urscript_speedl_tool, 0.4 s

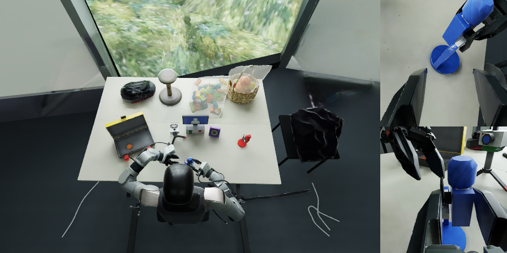R -2 1106 362, -82 2 57, 57 1 82, 28. L -71 1106 371, 81 58 -1, 24 -36 -90, 44. Camera 1193, 0 88 47, 100 0 0

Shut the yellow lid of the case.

speedl(in_tool([0.000, -0.001, 0.001, 0.01, 0.00, 0.00]), a=5) # right
rq_move(110) # right
speedl(in_tool([0.000, 0.000, 0.000, 0.00, 0.00, 0.00]), a=5) # left
rq_move(118) # left
